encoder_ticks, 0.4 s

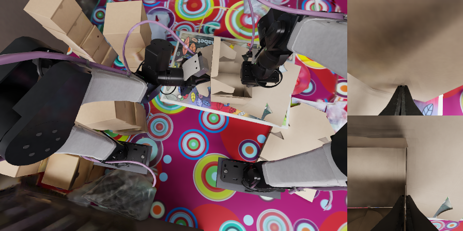R joints 8 105 68 -55 3 7, 310 -195 253, -2 -6 -100, 2 -100 6, 2. L joints -25 100 32 38 47 20, 289 -40 301, 23 -91 -34, -96 -26 5, 0. Camera 62 2 756, 19 10 -98, 16 -98 -8
2141,3238,2822,1421,2085,2127,2,1764,3181,2412,2476,2582,2274,0

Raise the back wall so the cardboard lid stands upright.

2141,3238,2822,1421,2085,2127,0,1746,3185,2398,2547,2519,2236,0
